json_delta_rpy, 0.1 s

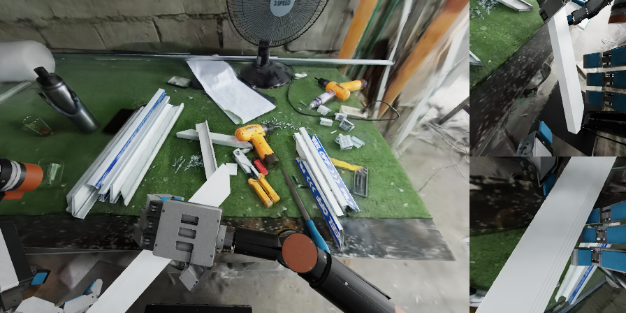R 403 -41 97, 43 9 -90, -58 -73 -35, 49, tips -103 -53 143, -117 -137 144, -80 -138 137, -42 -135 123. L 288 194 126, 31 -17 -94, -38 -92 4, 79, tips -102 54 141, -121 149 144, -94 167 143, -61 174 139. Camera 290 -193 582, 59 3 -81, 2 -100 -2

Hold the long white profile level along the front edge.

{"right": {"position": {"x": 2.4, "y": 4.6, "z": 1.4}, "rotation": {"roll": -3.1, "pitch": -0.8, "yaw": 1.9}, "grip": 0.25, "middle": {"middle_x": 0.6, "middle_y": 1.0, "middle_z": -0.4}}, "left": {"position": {"x": -13.2, "y": -22.6, "z": -5.5}, "rotation": {"roll": 1.4, "pitch": -1.8, "yaw": 0.1}, "grip": 0.57}}
